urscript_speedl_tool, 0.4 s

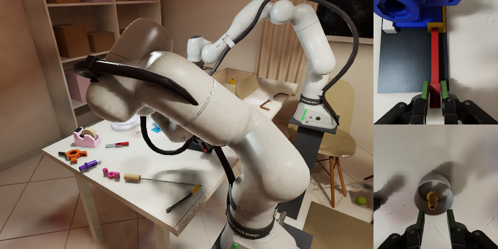R 44 544 1376, -1 100 1, 91 1 42, 34. L 86 608 908, 20 86 47, 94 -4 -33, 17. Camera 642, 0 48 88, 100 1 0

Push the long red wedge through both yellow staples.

speedl(in_tool([0.000, 0.000, 0.000, 0.00, 0.00, 0.00]), a=5) # right
rq_move(156) # right
speedl(in_tool([0.004, -0.001, 0.001, 0.00, 0.00, 0.00]), a=5) # left
rq_move(255) # left
